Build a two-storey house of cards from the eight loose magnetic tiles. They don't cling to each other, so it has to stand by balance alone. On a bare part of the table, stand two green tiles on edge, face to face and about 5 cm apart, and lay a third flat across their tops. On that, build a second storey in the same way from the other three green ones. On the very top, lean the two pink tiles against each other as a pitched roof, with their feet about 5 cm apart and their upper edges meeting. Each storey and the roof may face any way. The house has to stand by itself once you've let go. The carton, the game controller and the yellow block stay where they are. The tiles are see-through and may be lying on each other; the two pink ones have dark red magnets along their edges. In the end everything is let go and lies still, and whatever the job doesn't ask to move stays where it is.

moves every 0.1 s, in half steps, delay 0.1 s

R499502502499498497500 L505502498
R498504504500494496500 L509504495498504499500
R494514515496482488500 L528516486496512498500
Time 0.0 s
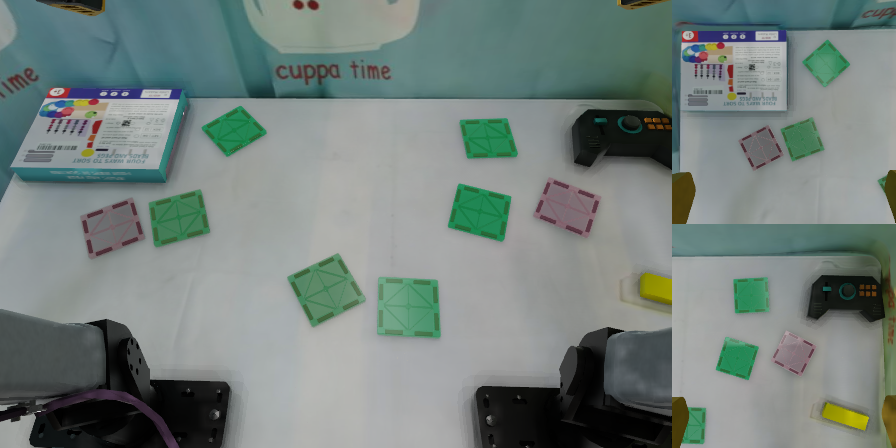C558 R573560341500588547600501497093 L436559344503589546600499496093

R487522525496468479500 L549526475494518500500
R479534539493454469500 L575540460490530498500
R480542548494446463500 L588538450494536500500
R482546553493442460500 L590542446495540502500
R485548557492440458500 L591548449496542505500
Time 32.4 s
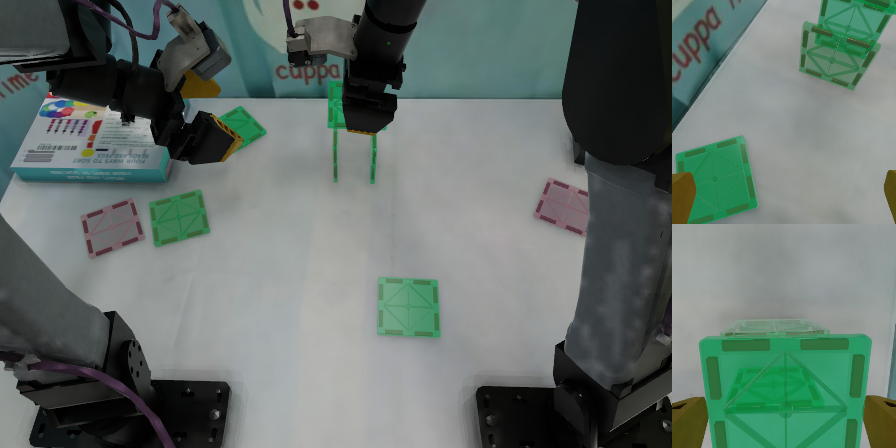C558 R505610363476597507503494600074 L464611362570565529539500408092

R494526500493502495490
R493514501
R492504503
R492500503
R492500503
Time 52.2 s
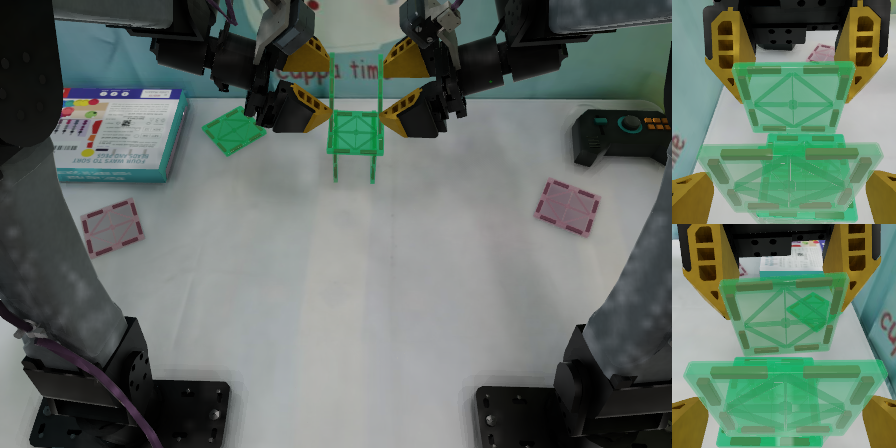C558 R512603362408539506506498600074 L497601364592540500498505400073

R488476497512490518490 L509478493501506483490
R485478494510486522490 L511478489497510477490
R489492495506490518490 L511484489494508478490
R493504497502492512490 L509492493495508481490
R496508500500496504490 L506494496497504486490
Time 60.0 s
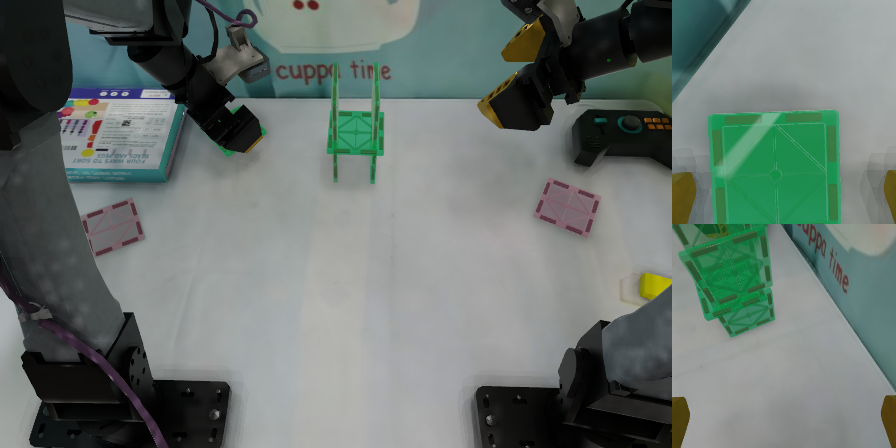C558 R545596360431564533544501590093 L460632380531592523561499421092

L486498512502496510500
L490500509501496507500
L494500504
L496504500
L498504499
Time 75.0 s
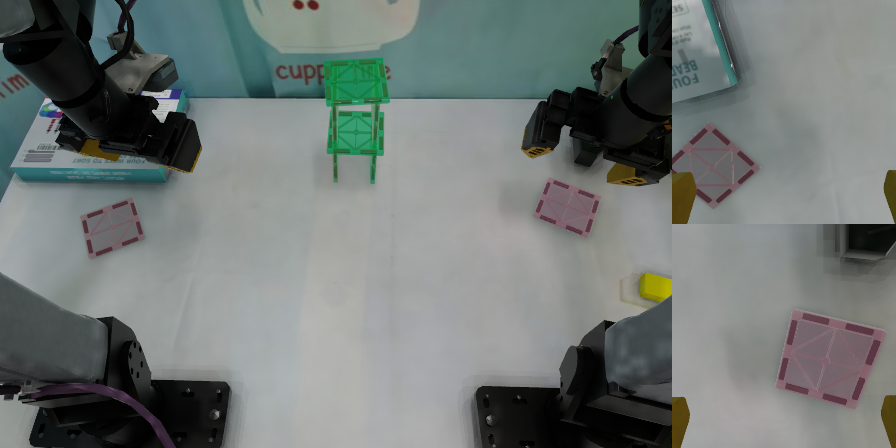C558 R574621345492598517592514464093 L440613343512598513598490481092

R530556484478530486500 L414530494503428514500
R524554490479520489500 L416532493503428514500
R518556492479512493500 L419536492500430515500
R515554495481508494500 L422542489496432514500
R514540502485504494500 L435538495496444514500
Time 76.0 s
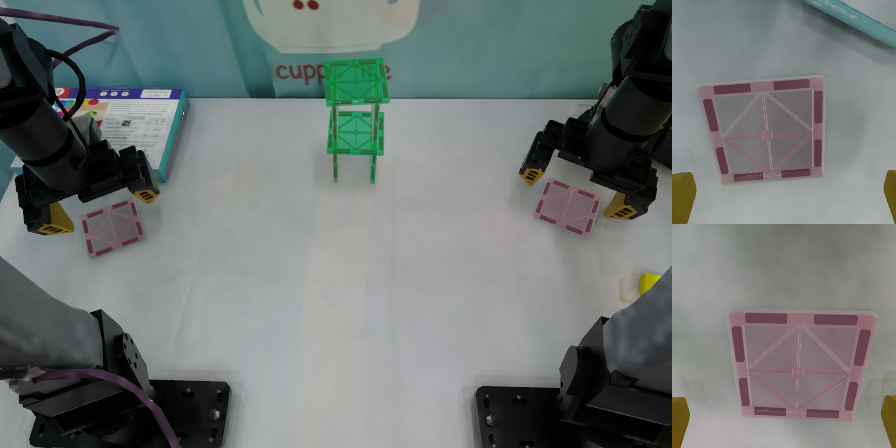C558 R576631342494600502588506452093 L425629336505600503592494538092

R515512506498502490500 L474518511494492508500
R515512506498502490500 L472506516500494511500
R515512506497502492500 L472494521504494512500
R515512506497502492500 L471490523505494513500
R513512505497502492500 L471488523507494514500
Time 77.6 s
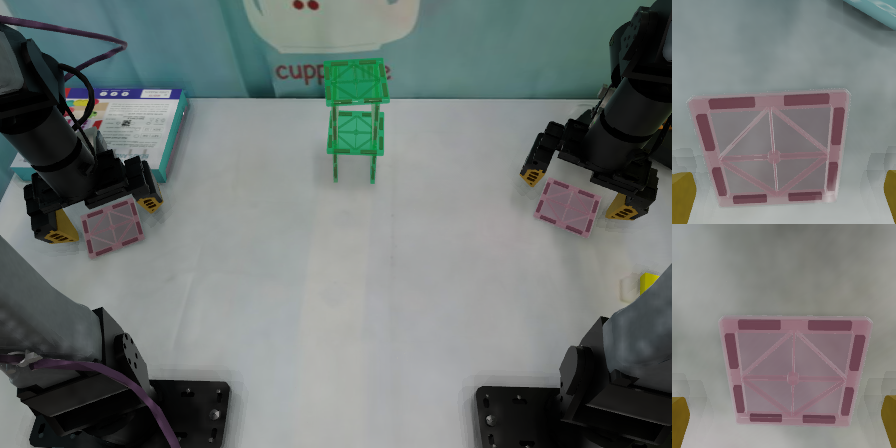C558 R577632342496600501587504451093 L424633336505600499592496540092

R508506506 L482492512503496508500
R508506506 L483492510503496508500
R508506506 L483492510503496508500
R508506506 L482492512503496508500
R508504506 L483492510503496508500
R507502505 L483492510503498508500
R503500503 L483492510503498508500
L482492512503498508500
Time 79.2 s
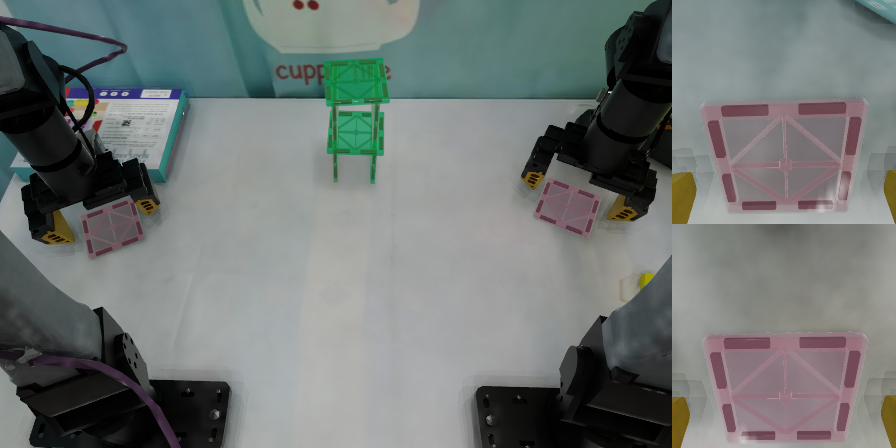C558 R579635343498600498587501450093 L422634336502600496591499541092

R498512499 L486510507497498503500
R499512497495498502500 L491510507
R499510497 L494506508500498500500
R498508499 L496502509
R499504497 L496500509
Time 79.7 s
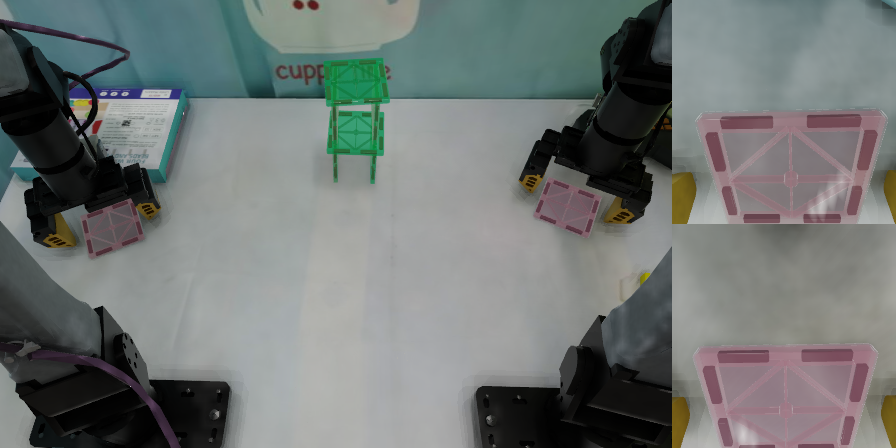C558 R579637343497600496587501450093 L421637336503600493591500541092

L496498509
L494498508
R497502497 L494500508
R497502497 L494498508
R497502497 L494498508
R497502497 L494498508
R497502497 L494498508
L494498508
R499502497 L495500507
L496500505
hold
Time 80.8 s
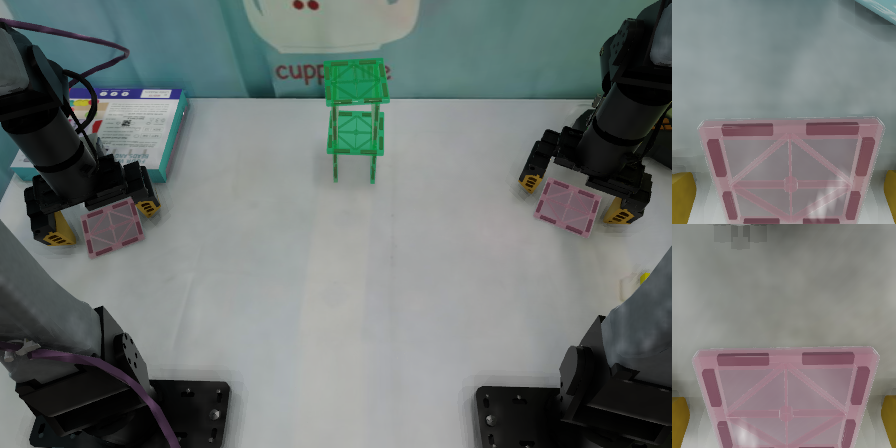C558 R579637343497600496587501450093 L421637337503600494591500541092

hold
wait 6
R499500497499500502460 L500500500501500498460
R499500497499500502460 L500500500501500498460
R499500497499500502460 L500500500500500500460
R496500498499500502460 L500500500500500500460
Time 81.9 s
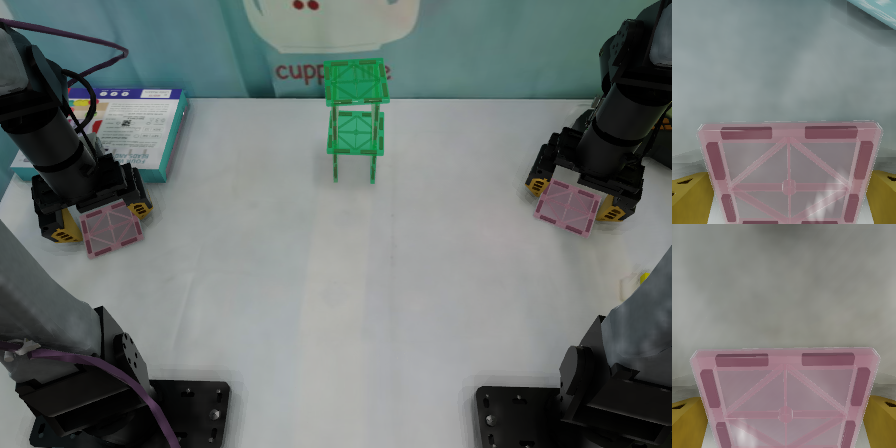C558 R579637343497600496587501451073 L421637337503600494591500542073

R496500498499500502460 L500500500500500500460
R496500498499500502460
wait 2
R496494498 L500494500
R498488499503500499490 L500488500504500502490
R496466498512498498490 L504468502514502504490
R496446500519498497490 L506446502522504505490
R483420504532488502490 L521422507535514504490
R472404506541478506490 L538410507544524499490
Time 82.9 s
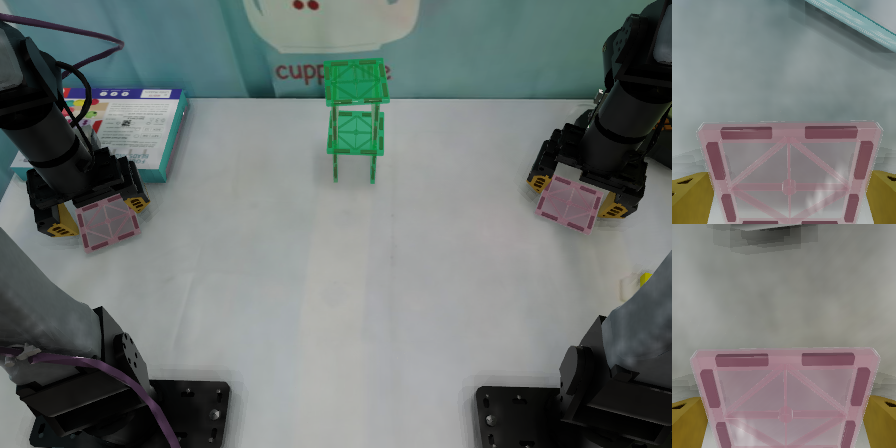C558 R579632344498600502588502452073 L420630339499600503591499542073

R449404509544462514490 L563414509547542491490
R433410511544450518490 L583420515547554485490
R420414514545442521490 L599426517546566484490
R413416516545436521490 L607426519546572482490
R411414515548434520490 L607426519546574484490
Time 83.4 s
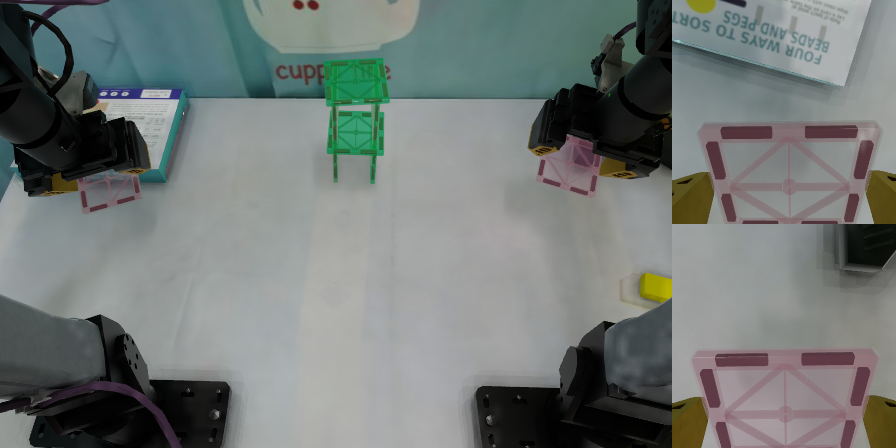C558 R570615348487595527596519479073 L430613344507594532598487515073

R410414514549432518490 L607426519547574485490
R409414516549430518490 L606426521546576484490
R408414518550430516490 L607422525547576485490
R408412522551430517490 L605418529549578486490
R410404528554430516490 L605408535552578485490
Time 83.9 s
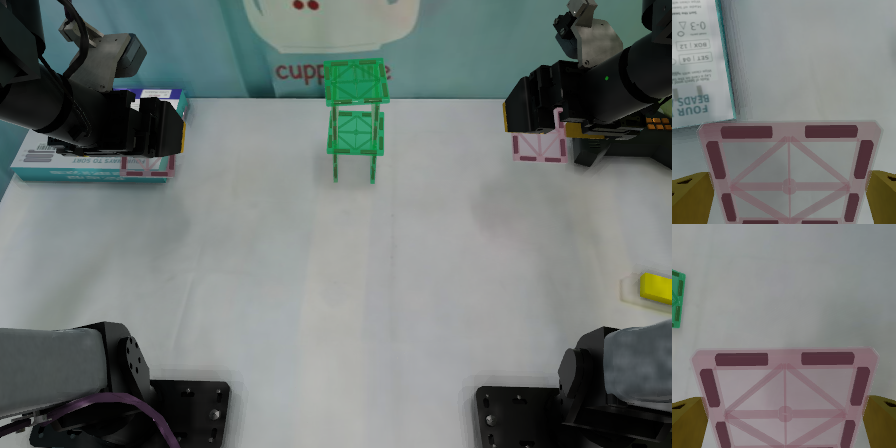C558 R556605350465586538593528522073 L447604347531585543594480472073

R413394533558430518490 L604402537554576484490
R413392533560430518490 L604406537553576483490
R412398530560430518490 L605418533549576481490
R411408526557430519490 L604424532547576481490
R410418528554432520490 L603428528548574479490
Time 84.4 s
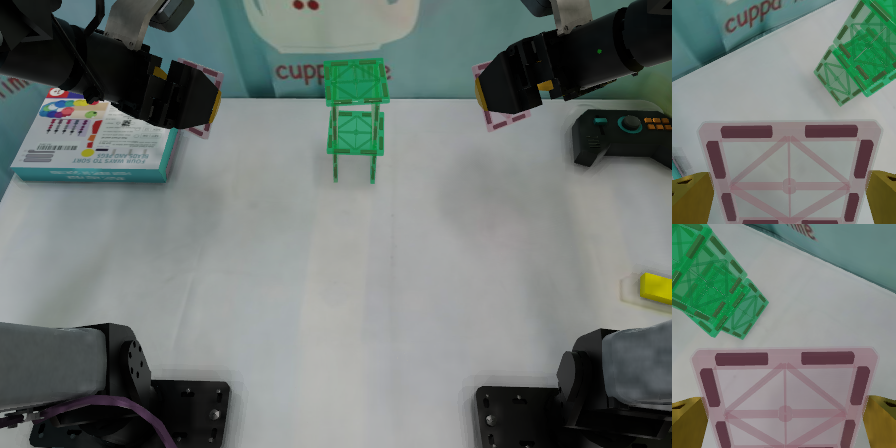C558 R543592355443572541574523562073 L462591354556571543573484433073

R410422528554432522490 L604426526549572477490
R411424526555434525490 L603428523549572475490
R413420527556434528490 L603428523548572472490
R414422525557436530490 L602432521547570470490
R415422523559436531490 L601432518548568468490
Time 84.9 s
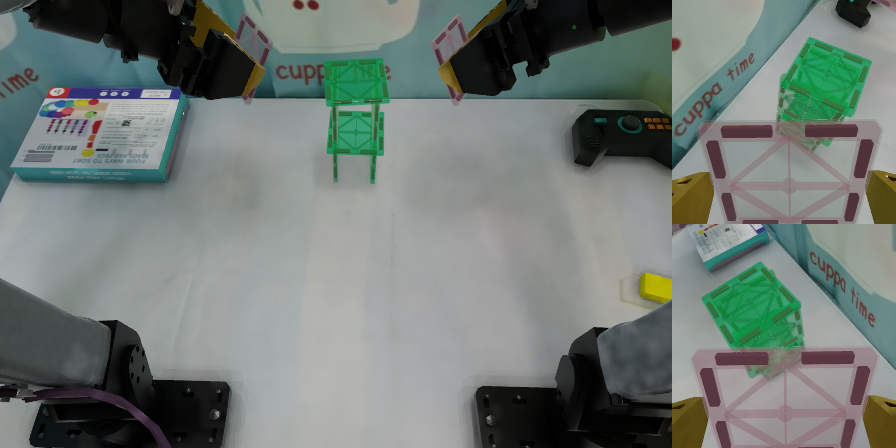C558 R529584360423557530544513589073 L478584361577556530541493409073

R418426515556440532490 L595436511547564465490
R423428513555444534490 L588438508545560465490
R438440509546454530490 L572450500537550468490
R451452503537464526490 L559460494529540473490
R457470499522474520490 L548478488517532479490
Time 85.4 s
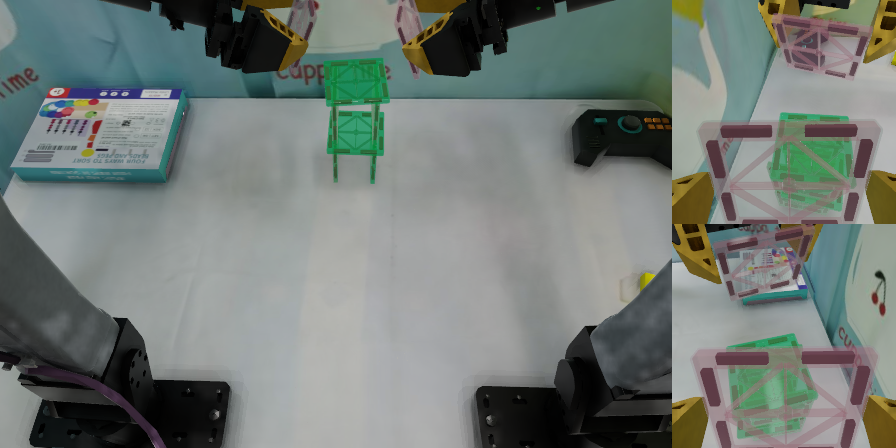C558 R518580363410541517517496599073 L491579365590541514513506401073

R458482498512478518490 L547490487511526483490
R458490498506480516490 L545500486505522487490
R461494499505484515490 L543504485501520487490
R470486498505486513490 L534498486503518488490
R475478498508490512490 L527490487504516486490
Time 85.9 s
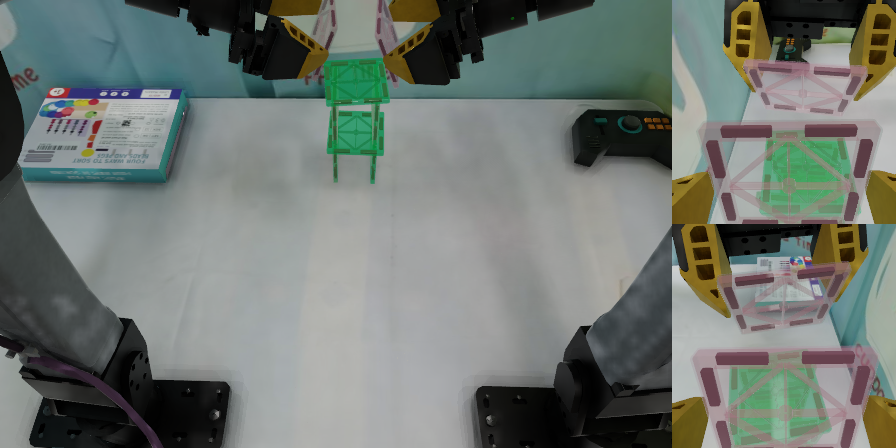C558 R512584363408539509509498600073 L497583365591540506505504400073

R481472499508492512490 L522482490507512488490
R484470498508492512490 L520476489507512488490
R486470498508492512490 L518476488507512488490
R487470499508492512490 L518476488507512488490
R487472499508492512490 L517478485505510487490
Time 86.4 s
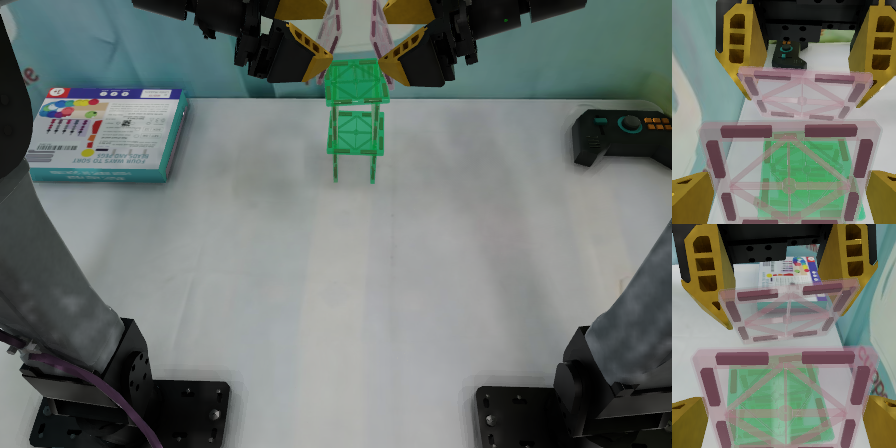C558 R511584363408539508508497600073 L497583365592540506504505400073

R486472496505494513490 L517480485505510487490
R487472495505494513490 L517480485505510487490
R487472495505494513490 L517482485503510488490
R487472495505494513490 L516482483503510488490
R487472495505494513490 L516482483503510488490
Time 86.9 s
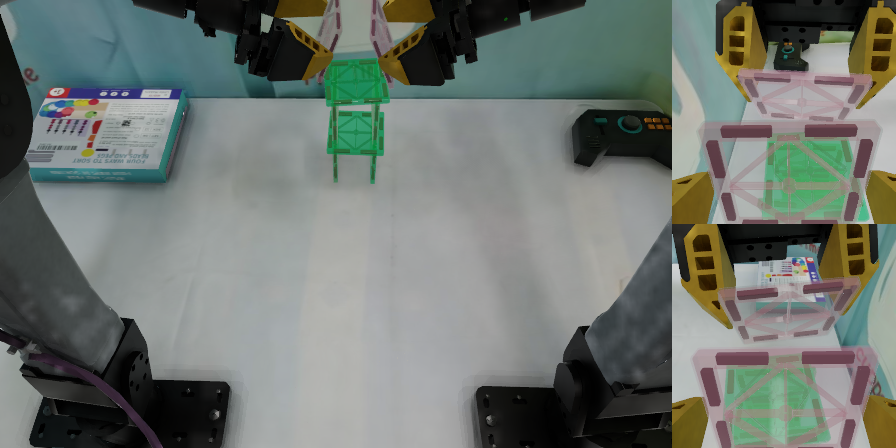C558 R511584364408539509508496600073 L497583366592539506504506400073

R487472495505494513490 L516482483503510488490
R487472495505494513490 L516482483503510488490
R487472495504494512490 L516482483503510488490
R488472493504494512490 L515484485502510490490
R488472493504494512490 L509488489501508492490
R488472493504494512490 L506492492502504494490
R488472493504494512490 L502496494
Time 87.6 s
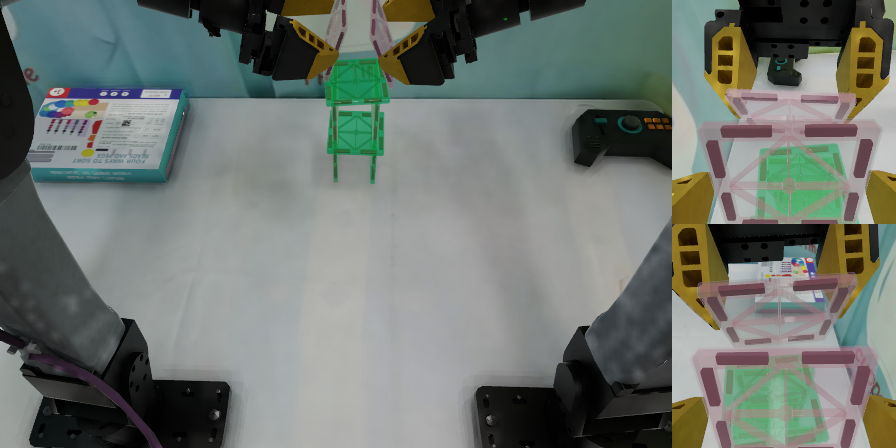C558 R511584364408539509508496600073 L499581364594535503501506400073

R488472493504494512490 L502498496
R487474495504494510490 L500500496
R491478496505496509490 L500500494
R494484498504498506490 L500500494
R497486501 L500500494
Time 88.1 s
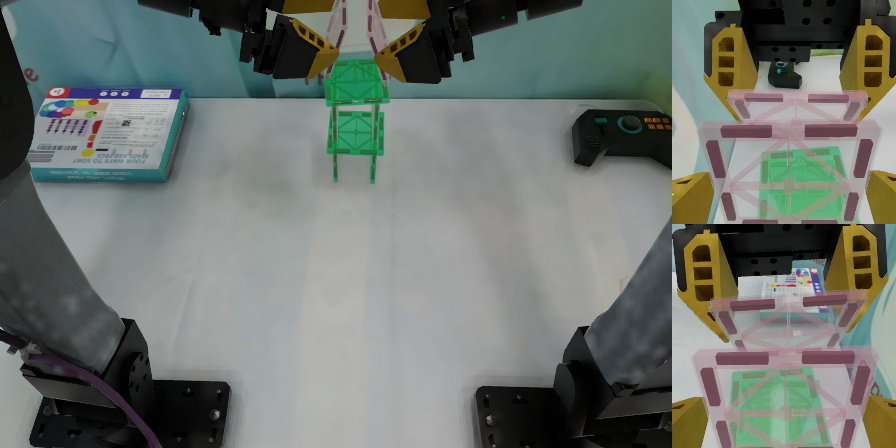C558 R510582363407535507505495600073 L499581364594535503501507400073

R498490499 L500500494
R498490499 L500500494
R501492498 L500500494
R499492497 L500500494
R496498498500498500490 L501510492497504501490
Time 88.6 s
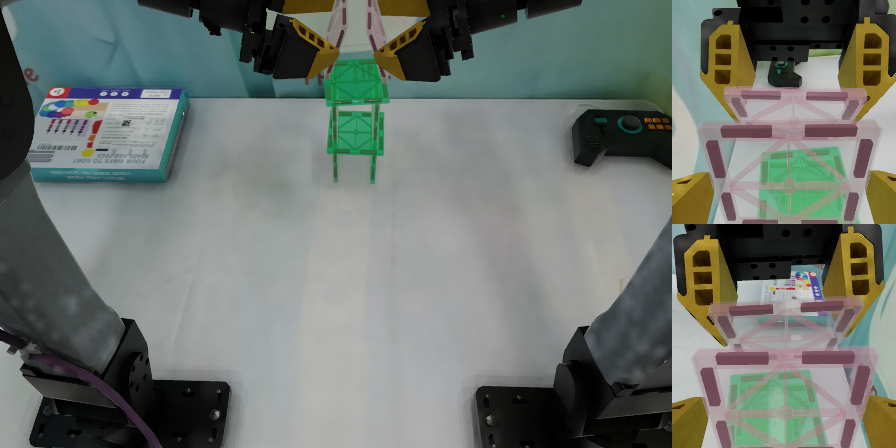C558 R510581363406534507505495600073 L499581364594534503500507400073

R494504498497498501490 L504516491495504502490
R494506498 L504516491495504502490
R494510500496498500490 L505520493492504503490
R493516501494498500490 L504526495490504502490
R495516502494498500490 L504526495488502502490
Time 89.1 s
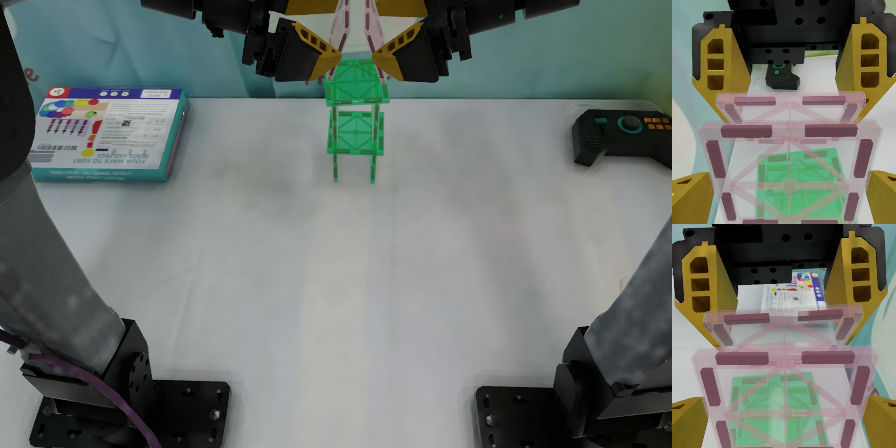C558 R509581363406534506504495600074 L500581364594534502499509400073

R495516502494498500490 L503526497488502502490
R496514500 L504526500488500502490
R494512500 L504528500486500503490
R494514500496498500490 L504530502486500503490
R496514500 L503526503486500503490
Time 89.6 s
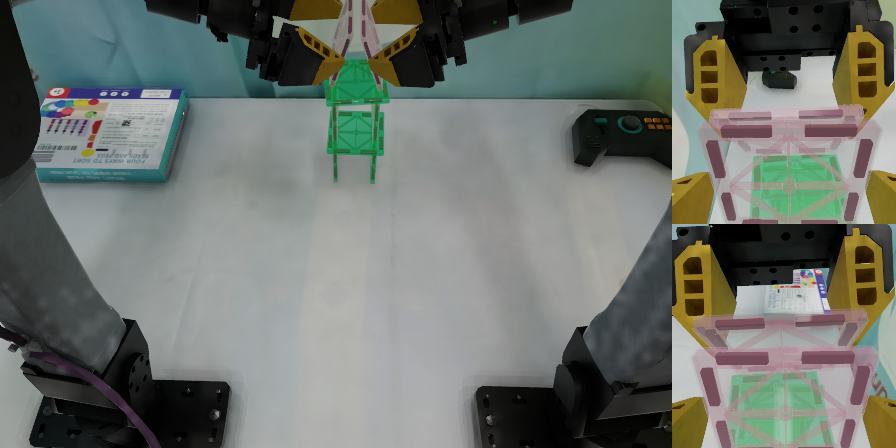C558 R508583363406535504503497600074 L501583363594535500497507400073

R497516501 L501524503488500502490
R498512499 L502518501488500502490
R498508499 L502516501490500502490
R498508499 L502514501490500502490
R498508499 L500514500490500502490
R498508499 L499514502490498502490
R498508499 L499514502490498502490
R498508499 L499514502490498502490
R500508500 L499514502491498501490
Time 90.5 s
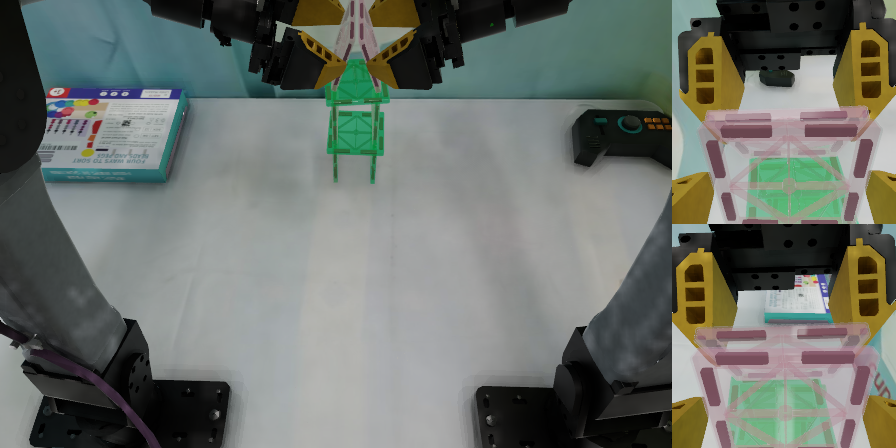C558 R508585363406535503503498600074 L502584363594535499497506400073

R500506500 L499514502491500501490
R501504498 L499514502493500501490
L499514502493500501490
L499512502493500501490
L500510500
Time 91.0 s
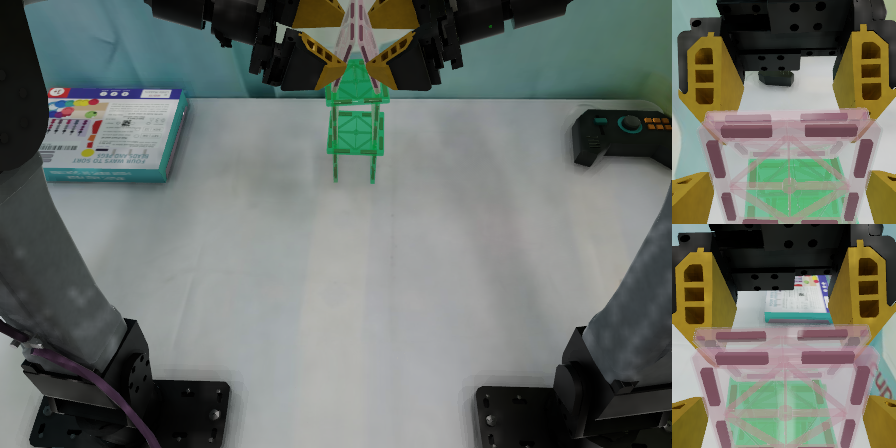C558 R508585363406534503503498600074 L502585363594535499497504400073

L500510500
L500508500
L500508500
L500508500
L500508500
L500508500
L499508502
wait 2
L498496499
L498496499
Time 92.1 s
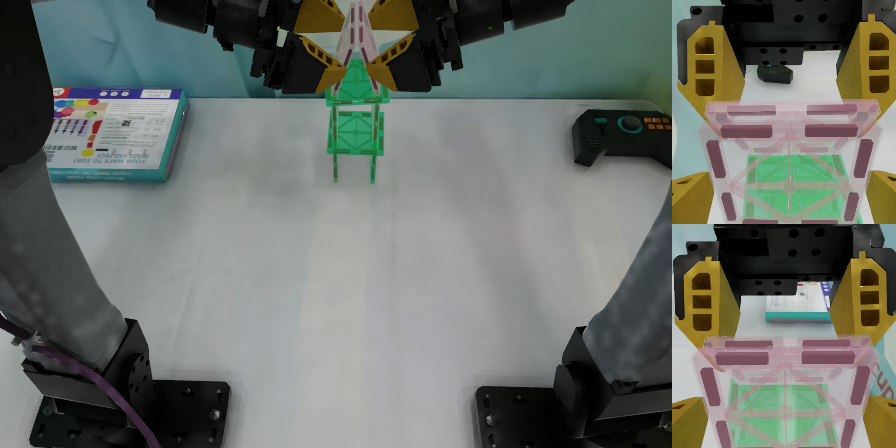C558 R508585363406534503503499600074 L502587364594535498497502400073

L500494500
L500494500
L499494502
R500502500 L499494502
R500504500498500499490 L499494502
L499494502
L499494502
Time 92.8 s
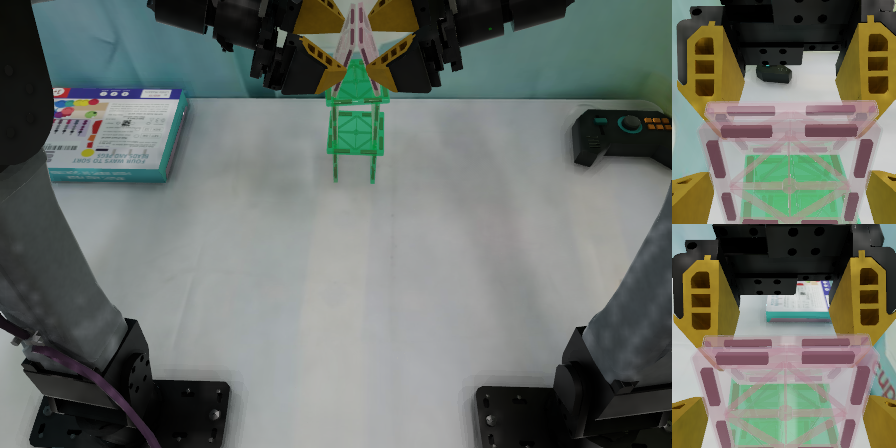C558 R508586363406534503503499600074 L502587363594535498497501400073

R500504500498500499521 L499494502502500501521
R500504500498500499521 L499494502502500501521
R500504500498500499519 L499494502503500499519
L499494502
L499494502
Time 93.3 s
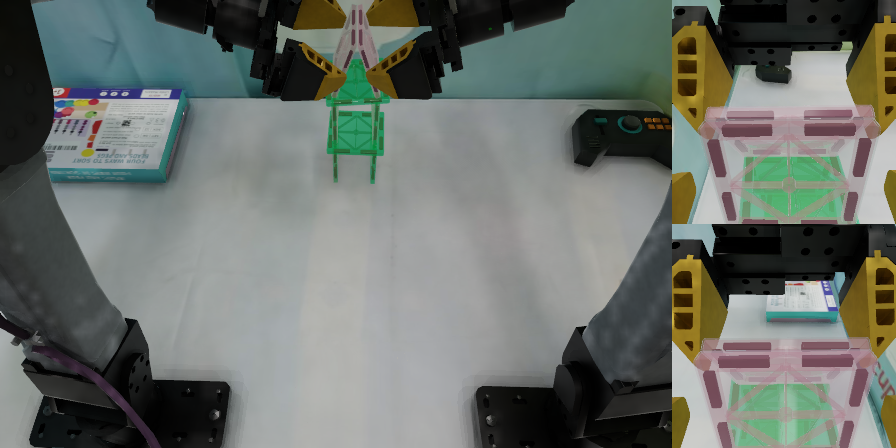C558 R508586363406534503503499600093 L502587363594535498497501400092

L499494502
L499496502
L499496502
R506500500 L494494504502498501500
R511496500500502500500 L488492504502496501500
R534488501502510501500 L464486504504488500500
R556480500504516500500 L444480505506482500500
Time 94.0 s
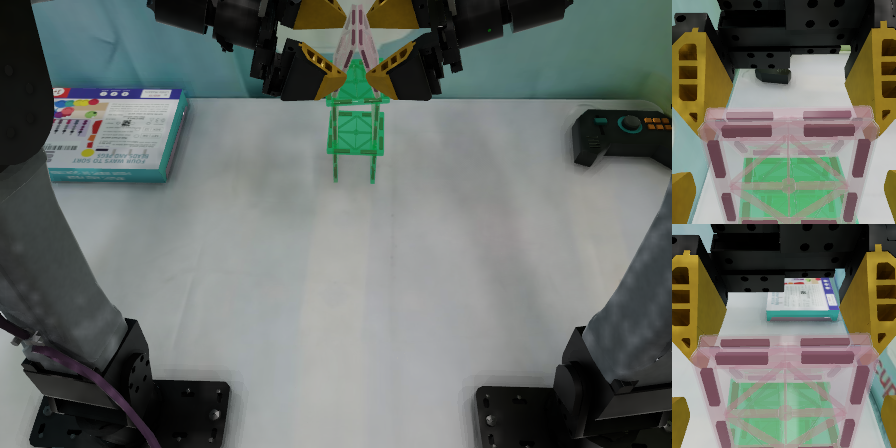C558 R508586363406535503503500600093 L501587364594535498497501400092

R585472499506526500500 L414474503508474501500
R598454493513530499500 L400466500509468499500
R576450490515524500500 L422470495508476501500
R549456492513516499500 L447480493506484500500
R523474492509506499500 L475492492504492502500
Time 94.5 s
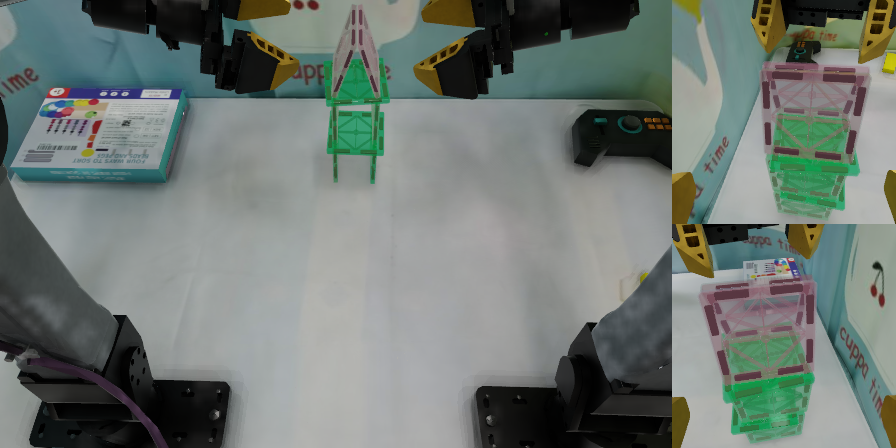C558 R524584364408534519520499598093 L485583366593535515514504401092

R510482491 L488496488
R506482492 L492496488
R506482492507502499500 L492494488
R506482492507502499500 L492492488
R506482492507502499500 L492492488
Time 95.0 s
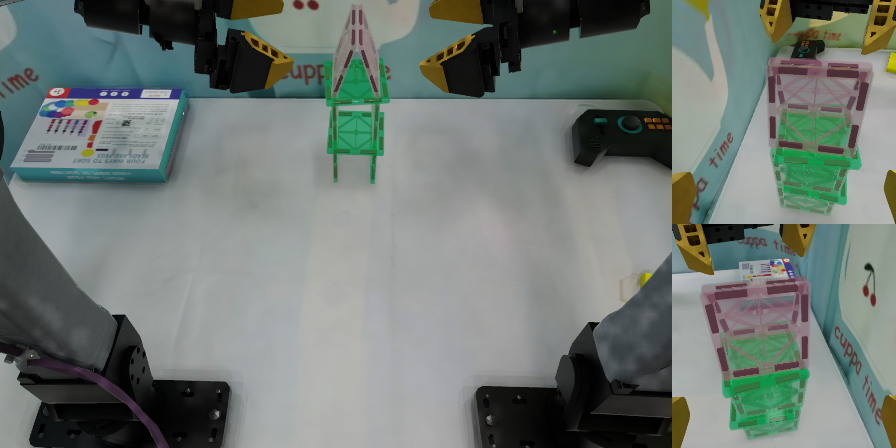C558 R524584364408534519520500598093 L485583366593535515514503401092

R506480492507502499500 L491492490
R506480492507502499500 L491492490
R505480493506502500500 L491492490
R506484496 L491492490
R506484496 L491492490
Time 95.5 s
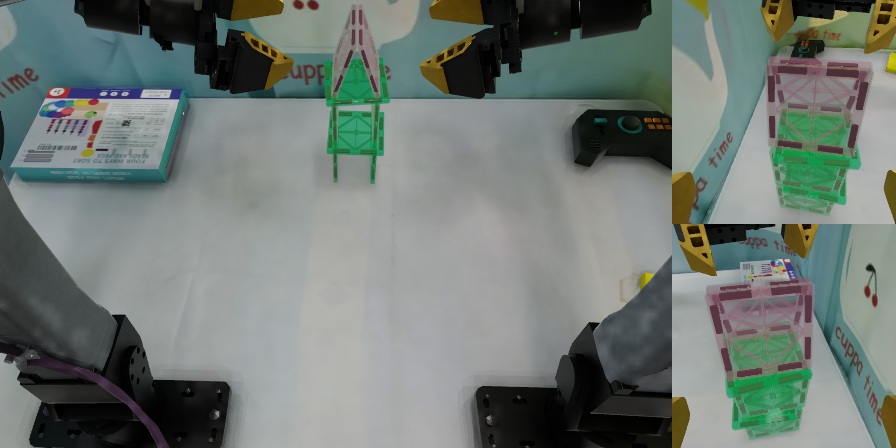C558 R524584363408534519520499598093 L485583365593535515515503401092

R506484496 L492492492
R506484496 L495496496
R506484496
R506484496 L500504500
R504484495 L500504500
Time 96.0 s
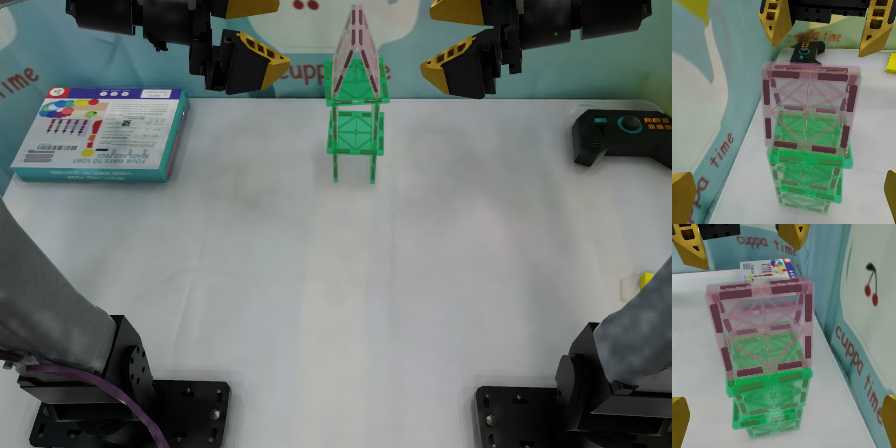C558 R524584363408534519520499598093 L485582364593534516515505401092

R504484495 L499504502
R504484495 L499504502
R505482498
R505482498
R505482498
R505482498
R505482498
R503482497
R502486496
R501494498
hold
